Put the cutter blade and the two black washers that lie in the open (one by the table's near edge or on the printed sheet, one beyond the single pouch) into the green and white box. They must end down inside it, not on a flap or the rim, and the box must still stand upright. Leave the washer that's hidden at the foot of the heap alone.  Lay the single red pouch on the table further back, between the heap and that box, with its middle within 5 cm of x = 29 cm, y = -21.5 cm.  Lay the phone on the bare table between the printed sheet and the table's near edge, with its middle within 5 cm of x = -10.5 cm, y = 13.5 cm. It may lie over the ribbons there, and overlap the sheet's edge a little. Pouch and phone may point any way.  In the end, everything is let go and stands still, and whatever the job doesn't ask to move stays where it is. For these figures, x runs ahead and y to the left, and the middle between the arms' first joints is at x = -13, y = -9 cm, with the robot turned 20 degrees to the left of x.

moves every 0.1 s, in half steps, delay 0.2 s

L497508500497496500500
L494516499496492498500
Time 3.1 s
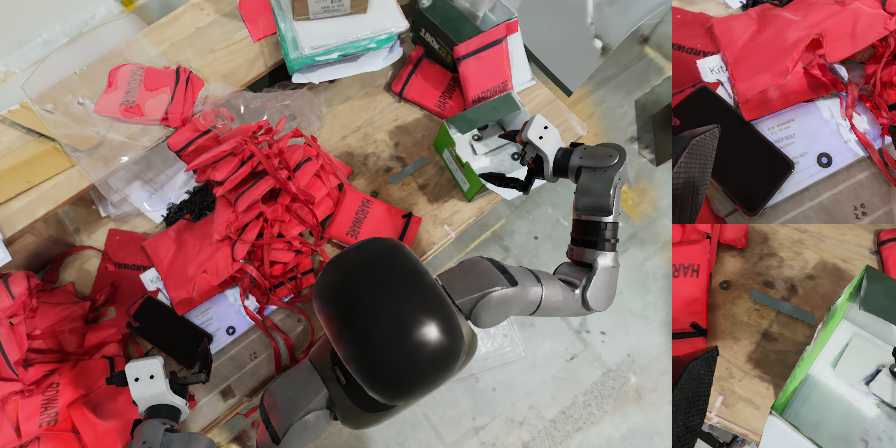C574 R563675331429559539549502587083e588659271 L432677249488560579598496518082e467672195

L493526501493488498500
L490530500492484499500
L490532500489484499500e505498496
L489534499489484499500e502496496
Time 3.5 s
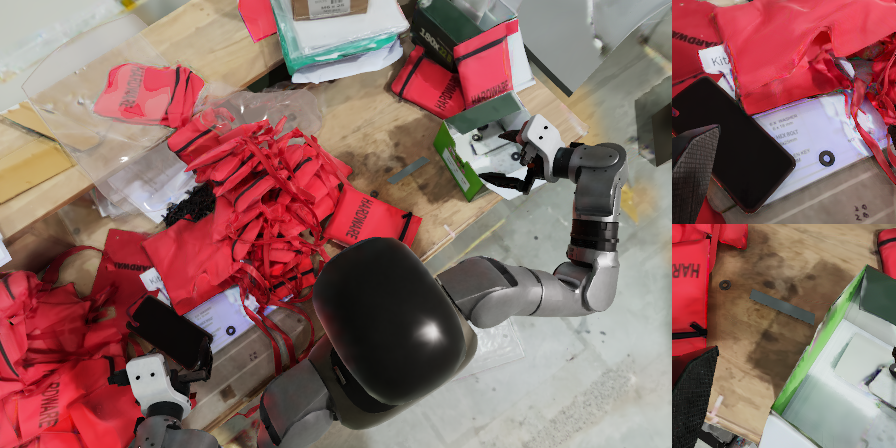C574 R563675331429559539549502587083e588659271 L431680249484563576597494525082e468672195

L497524503492492496500
L495524504493490498500
L494526502493488498500
L491532502490486498500
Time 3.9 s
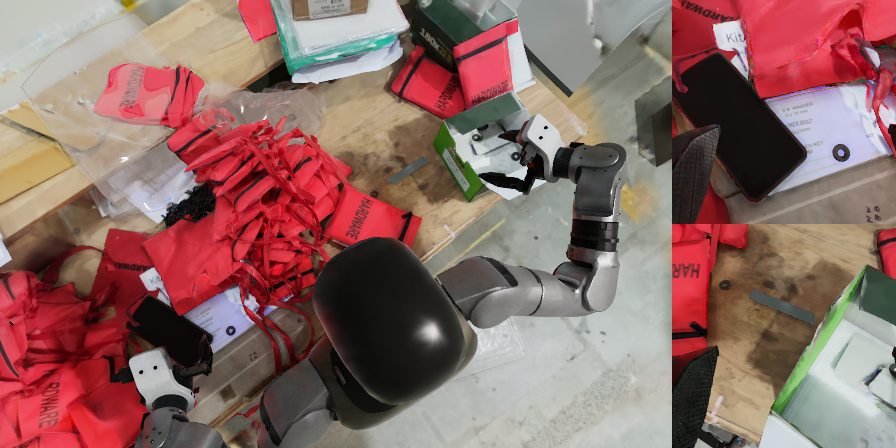C574 R563675331429559539549502587083e588659271 L429685249479567571594495533082e468673195

L490528498490488498500
L490530498490488498500
L490530498492488499500
L489534499490486498500
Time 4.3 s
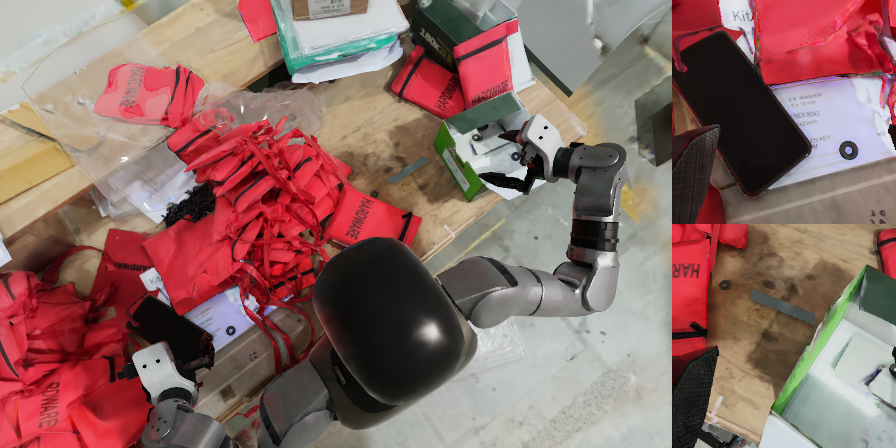C574 R563675331429559539549502587083e588659271 L428691249476571566591494540082e468674197

L490524498492490499500e497498500
L490524498492490499500e496496498
L494526502493492498500
L493528504493490498500
